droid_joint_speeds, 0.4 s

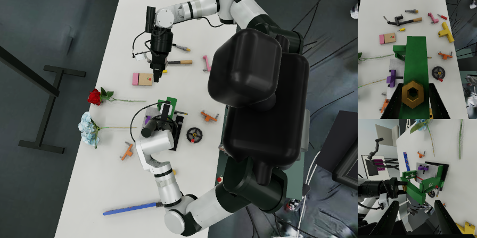R joints -47 -62 29 -90 -115 68 -77, 369 -141 298, -4 79 -61, 5 -61 -79, 69. L joints -46 43 -34 -116 66 79 121, 298 38 241, -1 -50 -86, -100 1 0, 46. Camera 198 234 1250, 5 -22 -97, -98 -22 0

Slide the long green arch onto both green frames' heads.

[0.00, 0.00, 0.00, 0.00, 0.00, 0.00, 0.00, 0.20, -0.02, 0.00, 0.00, 0.04, 0.02, 0.00, 0.03, 1.00]
